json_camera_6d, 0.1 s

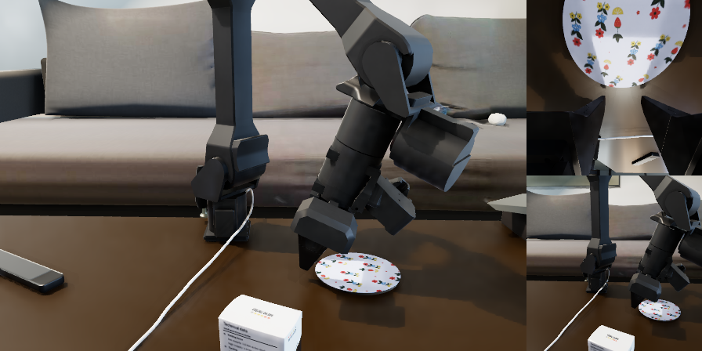R 57 92 535, -33 87 37, -28 28 -92, 43. Camera 259, -1 -96 -27
{"arm": {"position": [0.057, 0.092, 0.535], "rotation": [0.902, 0.405, -0.148, -0.277, 0.283, -0.918], "gripper": 0.043}}

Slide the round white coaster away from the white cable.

{"arm": {"position": [0.055, 0.095, 0.538], "rotation": [0.902, 0.406, -0.147, -0.277, 0.283, -0.918], "gripper": 0.040}}
